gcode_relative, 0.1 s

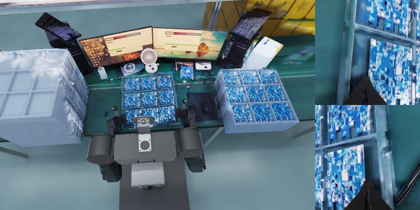R 347 -216 37, 48 38 -79, -3 -89 -45, 1. L 333 171 31, 50 -34 -80, 9 -89 44, 0. Camera -198 -47 1250, 46 -2 -89, -7 -100 -1

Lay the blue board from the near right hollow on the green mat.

T1 G91 G1 X0.0 Y0.8 Z3.0 A5.3 B-0.1 C-0.1 S15.0
T2 G91 G1 X-0.2 Y-0.1 Z2.4 A-4.2 B-0.2 C-0.3 S15.0
